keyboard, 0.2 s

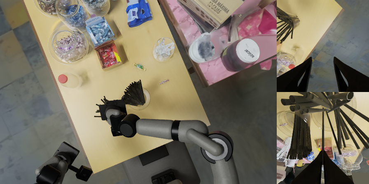R -98 1072 -5, -1 93 37, -99 5 -14, 3. L -260 957 -195, -4 100 4, -54 1 -84, 48. Camera 1282, 0 100 4, 100 0 0

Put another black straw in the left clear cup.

R> s1 x3
